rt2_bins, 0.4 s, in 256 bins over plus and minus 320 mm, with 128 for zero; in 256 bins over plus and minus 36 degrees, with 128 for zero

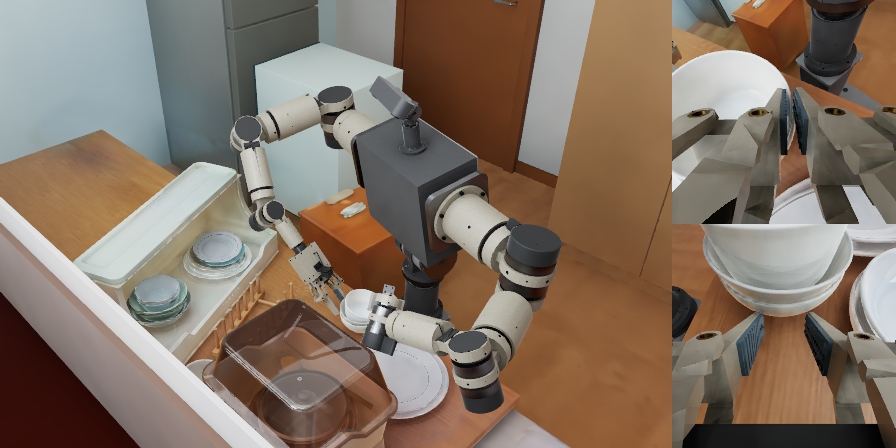R 310 24 47, -30 63 -72, 90 43 0, 35. L 235 121 80, -37 -61 -70, -75 64 -16, 5. Base. Head -8 56. Camera 999 1241 1271, -40 -72 -56, -87 49 0

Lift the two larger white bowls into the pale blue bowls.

0 127 129 128 128 128 128 136 128 128 130 128 128 128 255 128 128 128 128 128
